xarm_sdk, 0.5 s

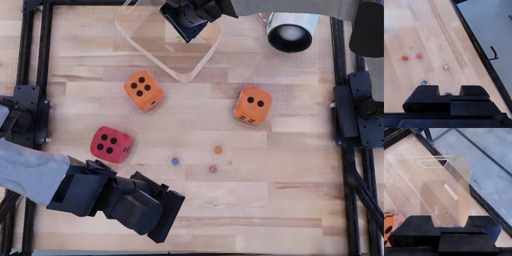R 220 9 63, 35 36 -86, 73 -69 1, 24. L -191 115 71, -22 -40 -89, -88 47 1, 11. Camera -118 1 695, 12 1 -99, -3 -100 -1
right.set_servo_cartesian([219.7, 9.2, 62.6, 179.2, -30.2, 46.9])
right.set_gripper_position(275)
left.set_servo_cartesian([-191.1, 114.8, 71.3, 179.7, -26.9, -117.7])
left.set_gripper_position(126)

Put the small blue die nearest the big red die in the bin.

right.set_servo_cartesian([179.0, -24.7, 158.9, 179.8, -31.1, 56.0])
right.set_gripper_position(273)
left.set_servo_cartesian([-97.1, 146.2, 125.2, 179.8, -28.2, -106.5])
left.set_gripper_position(70)
